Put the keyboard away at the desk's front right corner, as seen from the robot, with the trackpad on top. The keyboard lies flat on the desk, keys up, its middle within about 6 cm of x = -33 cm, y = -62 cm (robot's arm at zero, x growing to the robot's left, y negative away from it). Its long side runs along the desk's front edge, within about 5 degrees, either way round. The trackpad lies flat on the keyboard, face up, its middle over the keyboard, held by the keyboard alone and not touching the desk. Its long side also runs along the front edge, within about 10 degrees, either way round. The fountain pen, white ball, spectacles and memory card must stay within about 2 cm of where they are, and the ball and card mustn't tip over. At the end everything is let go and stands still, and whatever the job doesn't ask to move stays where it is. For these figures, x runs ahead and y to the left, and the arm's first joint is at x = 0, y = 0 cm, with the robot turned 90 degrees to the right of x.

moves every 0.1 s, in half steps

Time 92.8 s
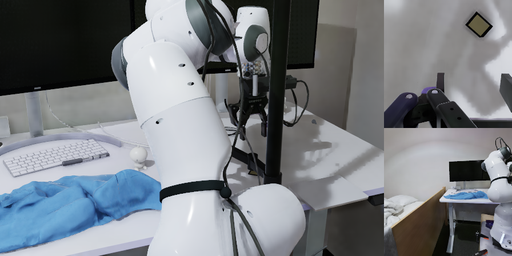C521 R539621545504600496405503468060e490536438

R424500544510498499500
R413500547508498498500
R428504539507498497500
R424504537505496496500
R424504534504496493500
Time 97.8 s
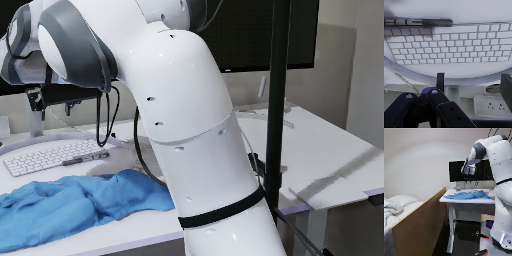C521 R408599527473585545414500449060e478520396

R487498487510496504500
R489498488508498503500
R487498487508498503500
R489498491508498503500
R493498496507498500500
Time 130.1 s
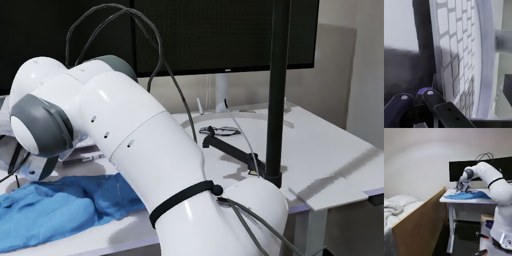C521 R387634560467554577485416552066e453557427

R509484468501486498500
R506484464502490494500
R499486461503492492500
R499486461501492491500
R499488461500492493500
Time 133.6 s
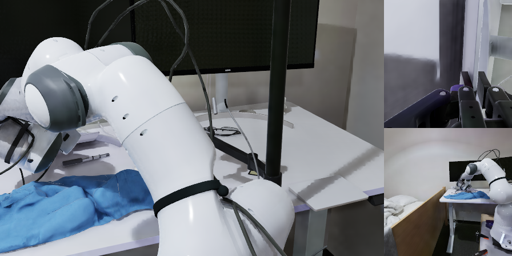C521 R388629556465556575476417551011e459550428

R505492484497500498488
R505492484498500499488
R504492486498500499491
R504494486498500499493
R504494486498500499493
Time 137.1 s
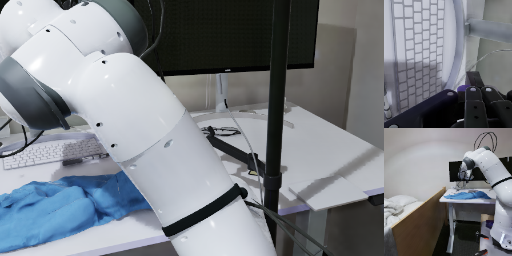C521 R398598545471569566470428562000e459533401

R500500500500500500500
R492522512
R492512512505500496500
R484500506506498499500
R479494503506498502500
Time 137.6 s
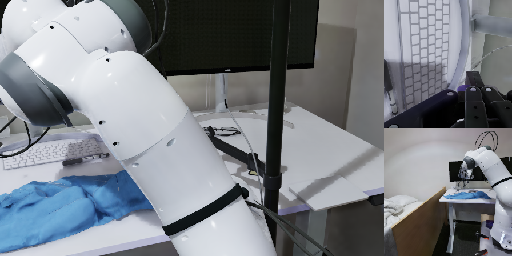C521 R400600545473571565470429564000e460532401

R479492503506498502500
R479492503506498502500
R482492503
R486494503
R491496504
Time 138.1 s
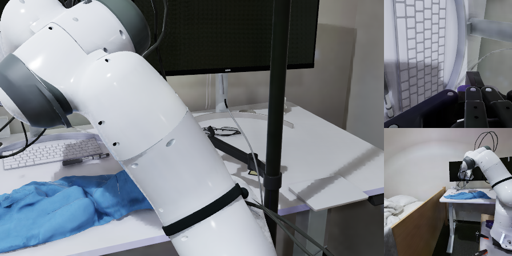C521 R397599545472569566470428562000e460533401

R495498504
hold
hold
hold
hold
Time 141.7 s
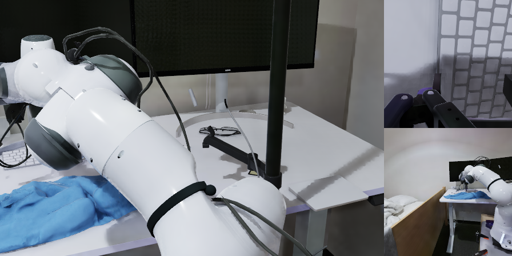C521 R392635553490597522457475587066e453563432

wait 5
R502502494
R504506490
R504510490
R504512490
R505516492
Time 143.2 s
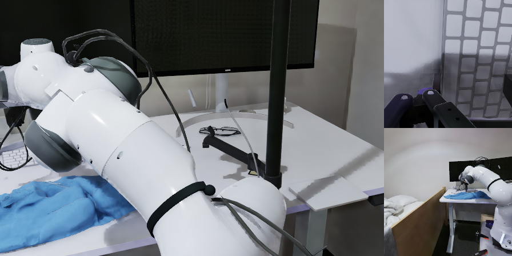C521 R392638553491597521457477587066e453564432

R503504495
R503504495
R502502497
R502500494
R500496493
R502492494
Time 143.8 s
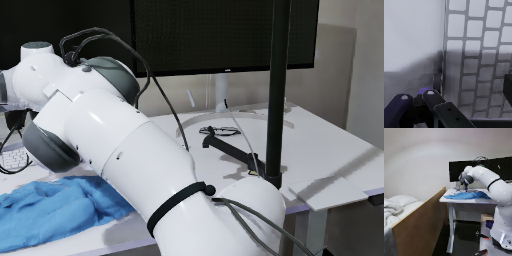C521 R392639553491597523457476587066e452563431

R502492497
R501492498
hold
hold
hold
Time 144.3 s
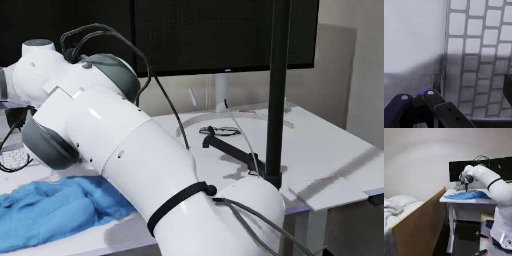C521 R393638552490597522457475587066e453562431

R498504499
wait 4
R501508503497500501500
R502512501494500501500
R502514501
R503516502
R502516504
R501514503
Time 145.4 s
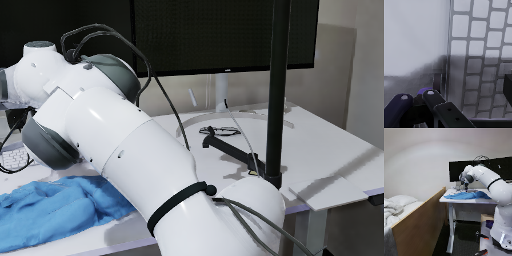C521 R393639552489597521457476587066e453562431

R501514503
R500512504
R498510506
R499508509
R498506511
R496506514
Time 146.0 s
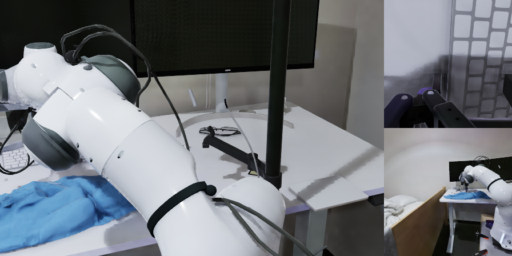C521 R393640552489597521457477587066e453562431

R495506516
R491506518
R490504520
R490506520
R489506521
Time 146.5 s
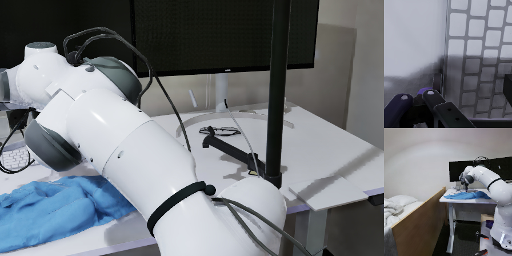C521 R392640553489597521457477587066e453564433

R489506521
R489506521
R489506521
R489508521
R489508521
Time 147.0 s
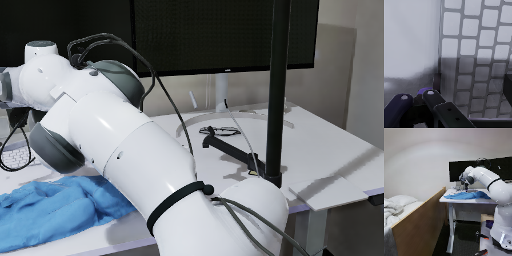C521 R392640555489597520456477587066e454566435

R490508520
R490510515
R492510512
R494512510
R494512510
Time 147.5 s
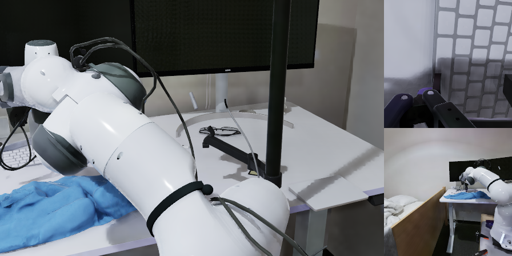C521 R391639556489597520455477586066e455567436

R494512510
R492510509
R492510509
R492510509
R492510509
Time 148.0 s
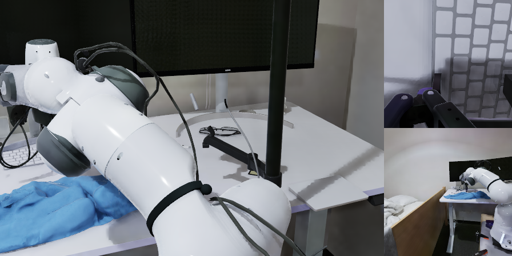C521 R392640556489598518457479588066e455569438

R493510507
R493510507
R493510507
R493510507
R493510507
R494500506
R498490503
R502486494
R504484486
R506484475
R509484468
R511484464
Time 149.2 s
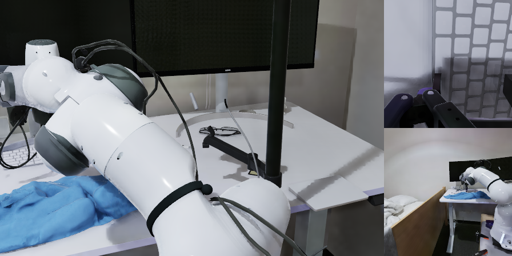C521 R392639556489598519458478588066e455568437

R511486464
R510486469
R509488475
R508490479501494498500
R508490484504494498500
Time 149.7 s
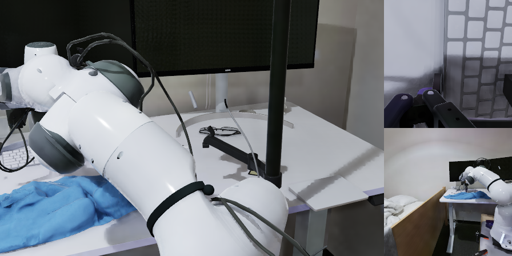C521 R392641553489598518459479589066e454565434

R507492485504494498500
R507494485504494498500
R507498485504494498500
R507500485503494499500
R507502485503494499500
R507502485503494499500
R507502485503494499500
R507502485503494499500
R507502485503494499500
R507502485503494499500
R507504485
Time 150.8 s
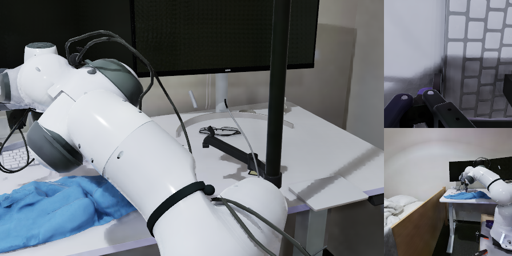C521 R392641553489597520458477588066e453564433

R507504485
R509504486
R510504488
R511504493
R509504496
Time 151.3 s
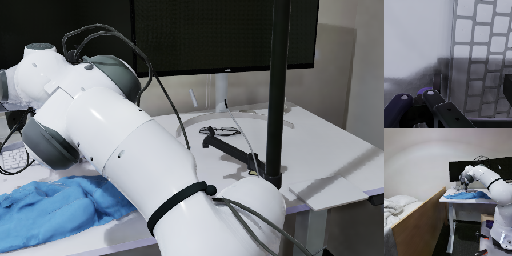C521 R392640551488597520457477587066e453562431

R510504499
R508504503
R508504503
R507504504
R507504504
R507504504
R507504504
R507504504
R505504503
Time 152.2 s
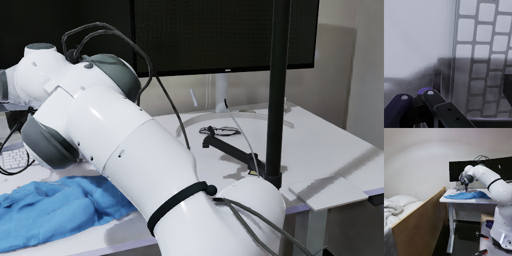C521 R392640551488597520457477587066e453562431

R505504503
R505504503
R505504503
R503504502
R503504502
R503504502
R503504502
R503504502
R503504502
R501504506
R499504509
R500502512
R496502514501500498500
R493502519
R487502520
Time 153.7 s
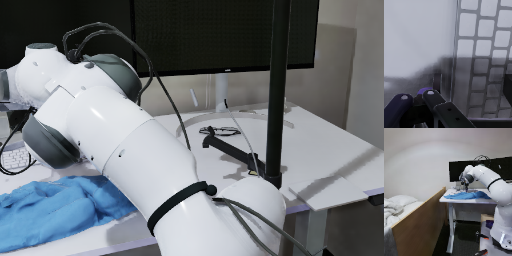C521 R393641551489597520457478587066e453562431

R483500523
R481500526503500502500
R478500527
R478500527
R477500525
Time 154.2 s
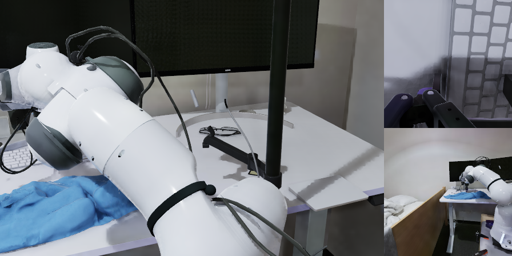C521 R394641553489597520456478587066e454563433

R475500524
R473498523
R473498523
R473498521
R475498517
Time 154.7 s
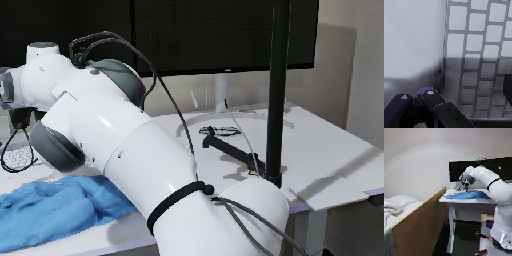C521 R393641554490598519455478587066e454565435

R475498517505504503500
R475498517505504503500
R475498517505504503500
R476498516
R477498514
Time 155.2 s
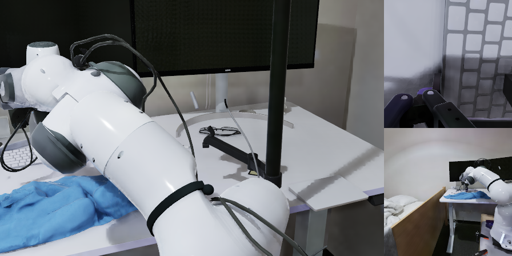C521 R393641555490598519457478587066e454566436

R478498512
R476498511
R476498511
R476498511
R476498511
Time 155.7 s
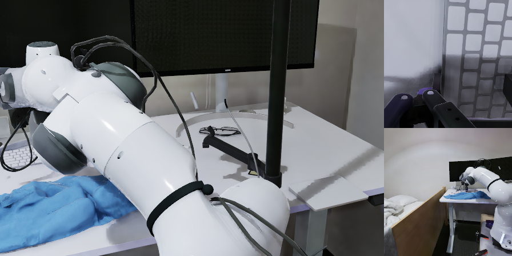C521 R393641555490598519457479588066e455567436

R476498511505498503500
R476498511505498503500
R476498511505498503500
R476498511505498503500
R476498511505498503500
R483492515507500504500
R489486521510500504500
R489480521513498501500
R486474522518498497500
R487474520519498496500
R487472520523498493500
R487472520523498493500
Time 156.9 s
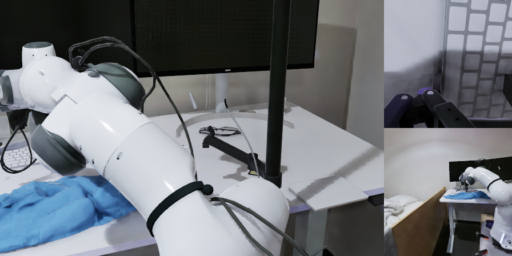C521 R393641555493597521455478586066e454567435

R487472520524498492500
R487472520526498493500
R487470520526500493500
R487470520526500493500
R487470520525498494500
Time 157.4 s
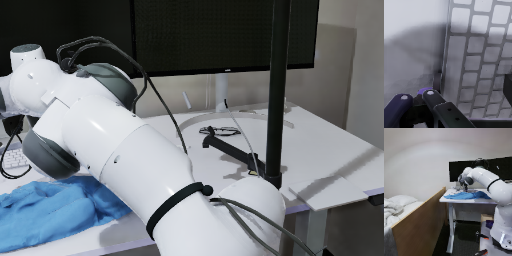C521 R393640555499596528453475584066e451566432

R487470520525498494500
R487470520525498494500
R487470520526498493500
R487470520528498494500
R487470520528496494500
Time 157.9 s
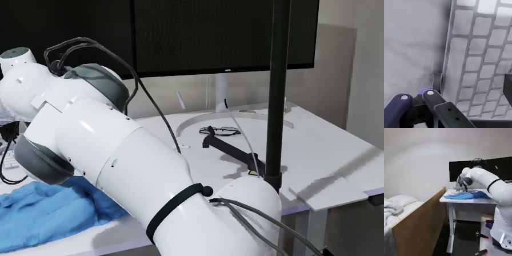C521 R393640555505594535450472582066e449566428

R487470520528496494500
R487470520527496496500
R487468520527496496500
R488472523524504496500
R488474523524512496500
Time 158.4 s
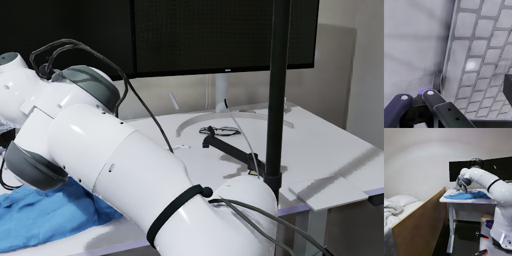C521 R393639555510590542449468580066e446567424

R489474524523516498500
R489474524520514498500
R488476523517514499500
R487476525517514499500
R487476525518512497500
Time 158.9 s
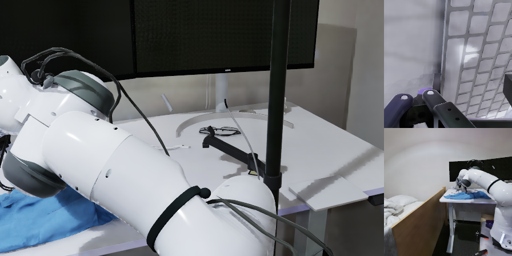C521 R394639555516588545457465583066e444569423

R487474525521508497500
R485472524524506496500
R485472524528504497500
R485472524530504498500
R485470524531502496500
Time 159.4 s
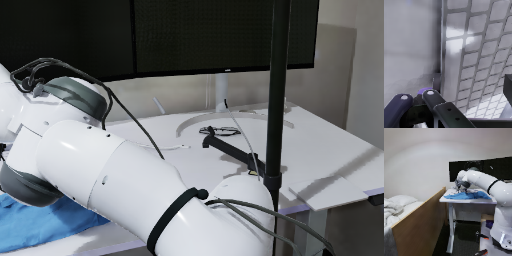C521 R394638555522583550460461583066e442572421

R485470524532502499500
R484470525532502499500
R484470525533502500500
R484470525533500500500
R484470525533500500500
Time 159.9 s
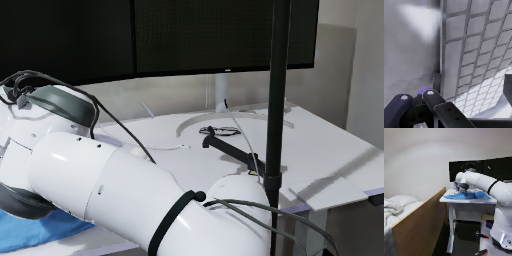C521 R394637555528577558461454580066e439574416

R484470525532500502500
R484470525532500502500
R486470526532500502500
R485470528532500502500
R485470528532500502500
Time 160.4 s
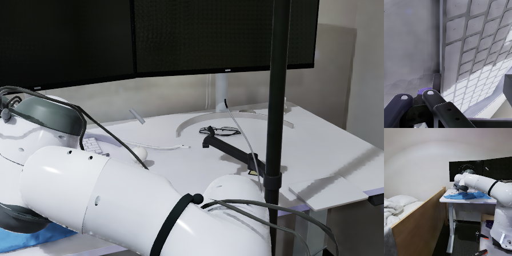C521 R395636555533569564463447576066e437577412

R485472528528498504500
R485472528523496505500
R483474530518494505500
R483474530516494505500
R483474530515494507500
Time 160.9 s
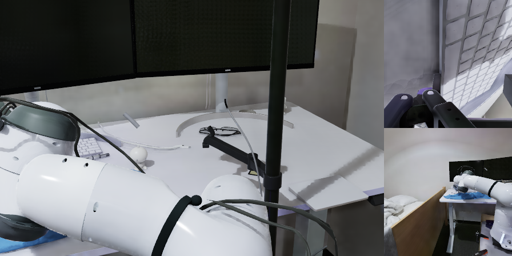C521 R395636554535566567464443574066e436579411

R483474530515494507500
R483474530515494507500
R483474530515494507500
R483474530515494507500
R483476530515492507500
R483474530515492507500
R483474530515492507500
R483476530515494507500
R500500500500500500500
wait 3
R500496496497498501500
R499492490495498504500
R499494490485492509500
R499494487476488516500
R495498490463482524500
R487500487456478531500
R479502484451474535500
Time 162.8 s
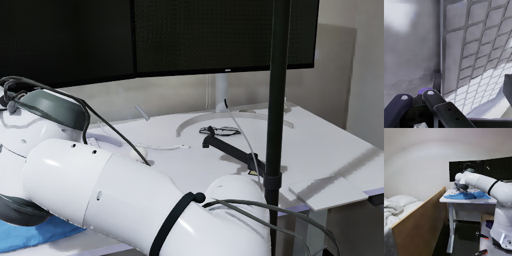C521 R397637556527576559463451579066e439574414

R473502483450472537500
R470504481452472538500
R468504480452472538500
R468506480453474537500
R467508477452474534500
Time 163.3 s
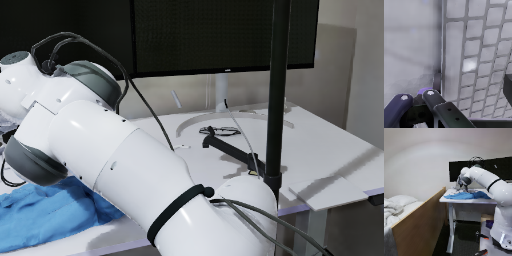C521 R397639556505592539460466585066e447564425

R467508477457476530500
R468508475461478527500
R469506473473482521500
R471506475483486513500
R471504475490490508500
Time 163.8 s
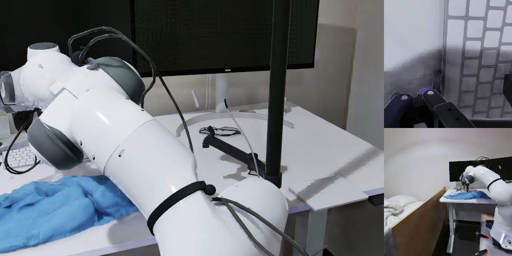C521 R396640557492597524457475587066e454564434

R471504475491492506500
R471504475491494506500
R473504476494494506500
R475504477494494506500
R475504477494494506500
R475504477494494506500
R475504477494494506500
R475504477494494506500
R475504477494494506500
R475504477494494506500
R475504477494494506500
R475504477494494506500
R475504477494494506500
R475504477494494506500
R473496476494494506500
R470488476494492506500
R470488476494492506500
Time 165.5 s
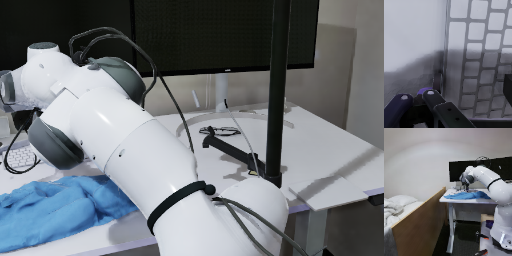C521 R396640556491597523456476587066e454564434

R472486477494492506500
R473486478496494507500
R476486482496494507500
R476488482496494507500
R476488482496494507500
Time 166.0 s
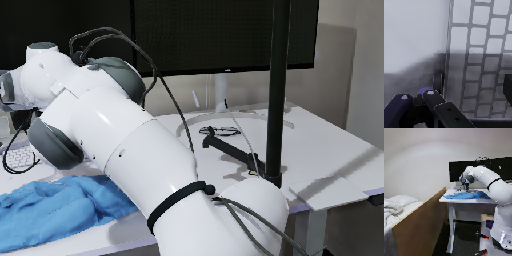C521 R395640555491597522455477586066e454564434

R477490483497496505500
R486492489
R493494493
R498496496
R499498497
R498500496
hold
R498502496
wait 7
R501502503
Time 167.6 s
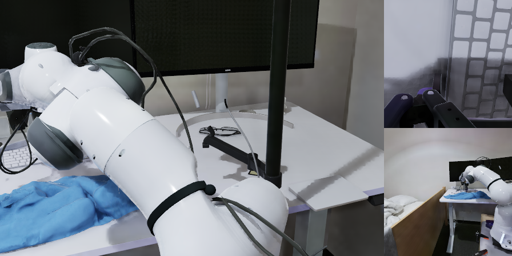C521 R392641553489597520454477586066e454564434

R499502509500498500500
R497502512
R496500514
R495500518502500501500
R495500523
R495498527506500502500
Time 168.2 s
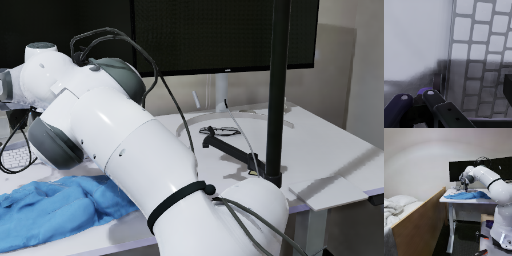C521 R391641553488597520454477586066e454564434

R495496530506500502500
R496494533508500503500
R495492535508500503500
R496490536511500502500
R496488536511500502500
